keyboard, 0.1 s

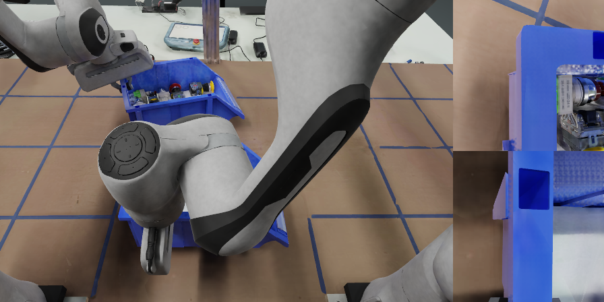R -100 519 289, 0 97 24, -1 -24 97, 7. L -275 525 713, 20 98 7, 92 -22 32, 8. Camera 676, 2 74 67, 100 -2 0

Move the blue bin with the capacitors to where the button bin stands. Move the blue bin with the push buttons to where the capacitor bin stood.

R> a1 x7 L> x8
